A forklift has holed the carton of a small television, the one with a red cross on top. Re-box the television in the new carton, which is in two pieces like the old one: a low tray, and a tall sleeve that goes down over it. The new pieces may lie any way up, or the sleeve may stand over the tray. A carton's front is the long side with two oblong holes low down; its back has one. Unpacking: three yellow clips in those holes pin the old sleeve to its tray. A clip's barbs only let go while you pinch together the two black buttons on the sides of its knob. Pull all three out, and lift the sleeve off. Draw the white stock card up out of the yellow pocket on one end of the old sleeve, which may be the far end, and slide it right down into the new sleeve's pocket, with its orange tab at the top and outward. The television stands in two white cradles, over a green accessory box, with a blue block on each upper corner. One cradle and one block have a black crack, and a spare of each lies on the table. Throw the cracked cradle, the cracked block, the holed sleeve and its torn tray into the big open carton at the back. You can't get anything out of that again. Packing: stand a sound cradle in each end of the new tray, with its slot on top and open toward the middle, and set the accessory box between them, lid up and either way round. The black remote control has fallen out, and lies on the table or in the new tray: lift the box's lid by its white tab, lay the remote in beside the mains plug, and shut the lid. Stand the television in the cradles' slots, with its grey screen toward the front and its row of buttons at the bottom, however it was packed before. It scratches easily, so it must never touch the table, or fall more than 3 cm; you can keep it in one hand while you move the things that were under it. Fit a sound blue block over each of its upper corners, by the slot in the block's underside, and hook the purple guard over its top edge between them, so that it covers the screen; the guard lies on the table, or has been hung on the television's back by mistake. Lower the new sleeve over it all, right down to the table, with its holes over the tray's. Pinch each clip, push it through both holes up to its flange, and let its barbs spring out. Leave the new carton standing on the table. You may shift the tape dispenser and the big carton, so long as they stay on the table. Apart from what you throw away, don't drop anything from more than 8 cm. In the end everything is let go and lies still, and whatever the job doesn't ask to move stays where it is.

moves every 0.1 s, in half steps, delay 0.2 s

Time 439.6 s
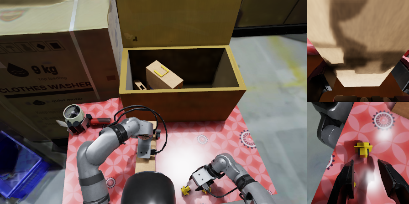C556 R536714285444576467450501587040e577661262 L488692330501597525400499506079e455626293

hold
R493512495502502500500
R487524491
R489524489502500496500
R489522489
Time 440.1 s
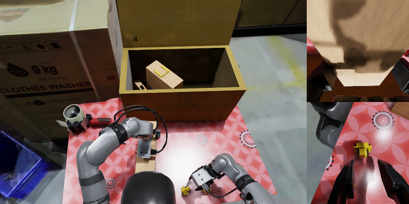C556 R536715285444576468451500587040e577661261 L488692330501597525400499506079e455626293

R491520489
R491520489
R491518489
R493518489
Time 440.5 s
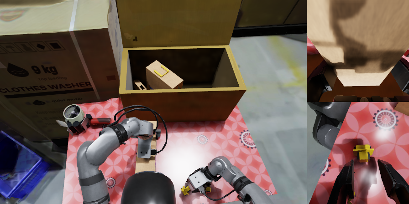C556 R533719284445577469451500587040e577663261 L488692330501597525400499506079e455626293

R493516491
R493514491
R495514490
R495510492
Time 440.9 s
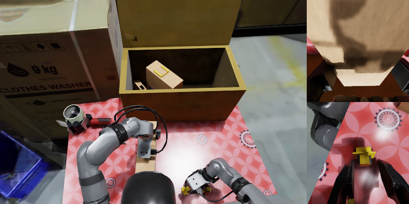C556 R532721283445578469451500587040e576664261 L488692330501597525400499506079e455626293

R497508492
R499506494498500500461
R499504494498500500461
R499504494498500500476
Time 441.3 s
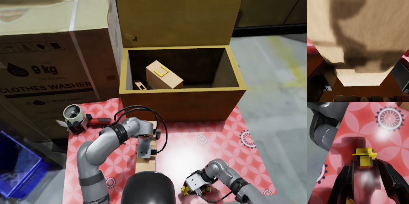C556 R531722282445578469451500587032e576665261 L488692330501597525400499506079e455626293

R499504494498500500485
R499502494498500500485
R499504494498500500485
R499504494
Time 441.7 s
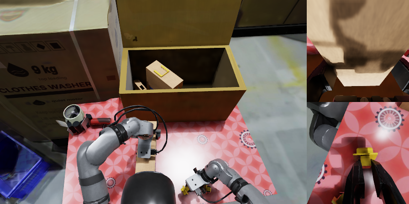C556 R531722282445578469451500587016e576664261 L488692330501597525400499506079e455626293

R499504494
R499502494
R499502494
R499502494
R499504494
R499504494
R500502496
R500476496 L499474494
R500450496 L499448486
R487450513499504506490 L496434478
R477466530497510512490 L493434475496502498500
R469484551498518516490 L479454474496510496500
R470490563496524518490 L466470477497518494500
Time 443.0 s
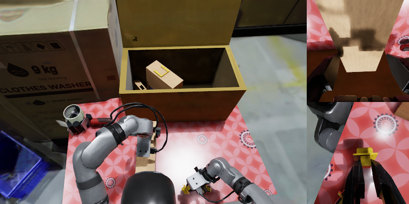C556 R531716283444577469452501588016e577662261 L487683329500596527400498507079e454622290

R467492574496526520490 L452492481500526496500e436514484
R465492578494528521490 L448504481502532498500e434522486
R477494556495520515490 L465508487502524498500
R479494556495520515490 L462506486502526500500
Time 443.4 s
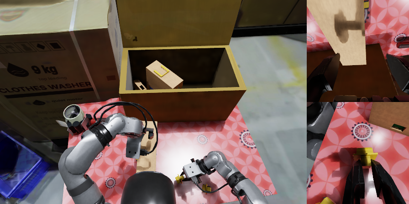C556 R524715294432569475464498593016e574667266 L480678326506596526401502517079e446621286

R472492567498522516490 L454508480502530498500
R472490563498520516490 L454508482502526498500
R474490565498522516490 L456518478500530502500
R471490571498526518490 L455526474500534502500
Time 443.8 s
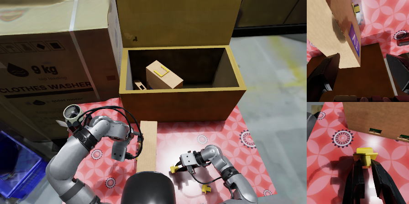C556 R519715304423561482476498597015e569672271 L472678324512595527405503531079e437625283

R470490563498522516490 L456524478500528502500
R472500563498524516490 L462534478500530504500
R472506563498524516490 L468544477501532506500
R472506561497524514490 L466546479501530508500
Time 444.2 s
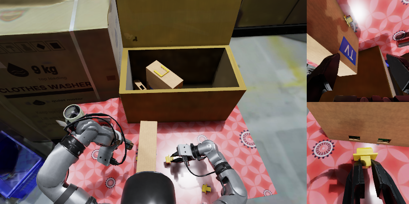C556 R514715314416554491489500599015e564676276 L464682320517595525412504546079e430630280

R486500540501516508490 L481526488503520506500
R488502523503508506490 L485520491502516504500
R485502515502504504490 L487524489500516502500
R483506514 L483526488498516504500
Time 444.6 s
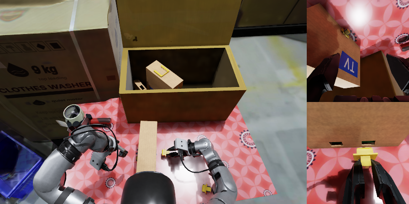C556 R510718321412548500501502600015e558679279 L459689317518596522419501559079e426634278

R487504511 L487522489500514504500
R489504509 L489518491500510502500
R491502507504500500490 L491516493500508502500
R489500507 L493514495500508502500
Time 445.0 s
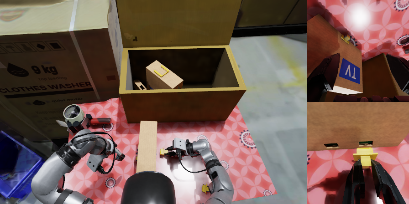C556 R508720323412547502504503600015e556680280 L456692315518596520424501565079e424636276

R488500505 L493514495500508502500
R488502503 L493514493500506500500
R488502505 L495512494500506500500
R490498505 L498508496
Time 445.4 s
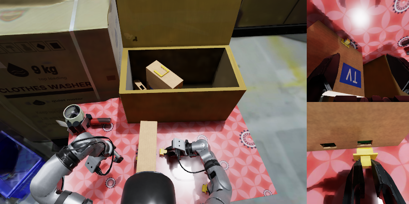C556 R507721323412547503505503600015e555681280 L455695314518596519427500568079e423637275

R492494505 L500506498
R494492505 L500504498
R494492505 L500504498
R494492505 L500504498
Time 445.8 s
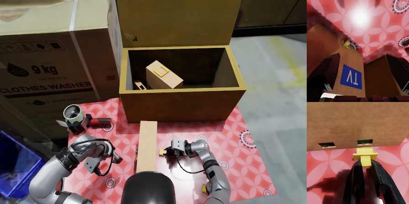C556 R507722323412547503505503600015e554681281 L454695314518596519428499570079e422638275

R492492505 L500504496
R492492505 L500504496
R494494503 L502504498
R494494503 L502504498
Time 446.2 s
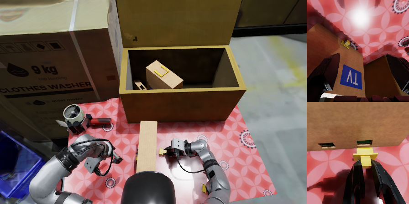C556 R507722324412547503505503600015e554681281 L454695314518596519428499570079e422638275

R494494503 L502504498
R494494503 L502504498
R494494503 L502504498
R494494503 L502504498
R494494503 L502504498
R494494503 L502504498
R494494503 L502504498
R494494503 L502504498
R494494503 L502504498
R494494503 L502504498
R496496500 L502504498
L502504498
L502504498
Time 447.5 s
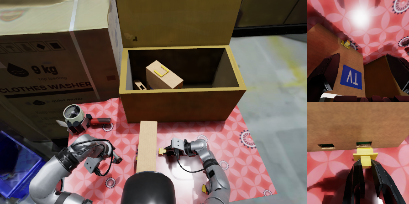C556 R506721324412547503504502600015e553681281 L454695314518596519428499570079e422638275

L502504498
L502504498
L502504498
R498500500500500502490 L502504498
R494500501502498502490 L500504498
R490500501
R488500503
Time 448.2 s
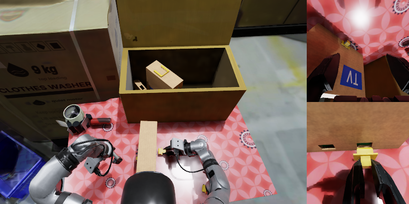C556 R506721324411546503504501600015e553681281 L454695314518596519428500570079e422638275

R490500501
R488500501
R486500499
R488502499
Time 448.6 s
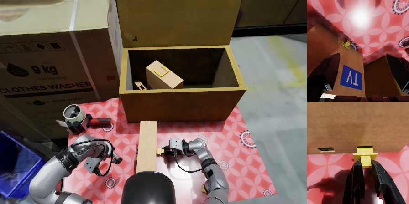C556 R504721324411546502503500600015e552681282 L454696314518596519428500570079e422638275

R488500499
R486500499
R486500501
R486500501
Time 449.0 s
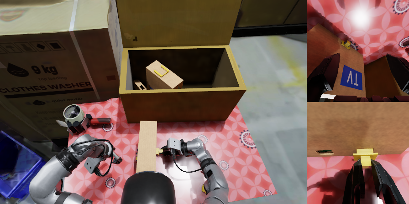C556 R502721324411546502503500600015e552681282 L454696314518596519428500570079e422638275

R486500501
R488500501
R492500499
R496500498
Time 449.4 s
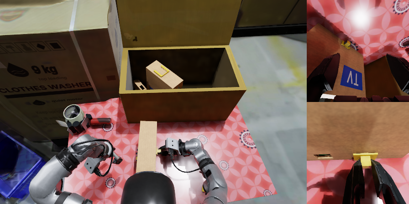C556 R500721324411546502503500600015e551682282 L454696314518596519428500570079e422638275

R496498498
hold
hold
hold
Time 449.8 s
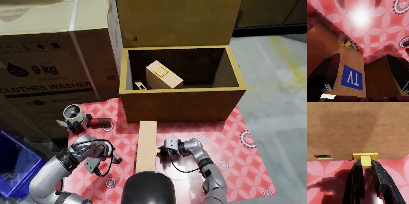C556 R499721324412547503503501600016e551682282 L454696314518596519428500570079e422638275

hold
R500500500500500502524
R500500500500500502525
R500500500500502502518
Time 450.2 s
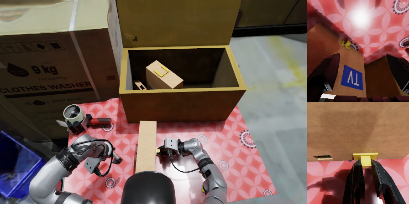C556 R499721324412547503503500600018e551682282 L454696314518596519428500570079e422638275

hold
hold
R504502502
R504502502
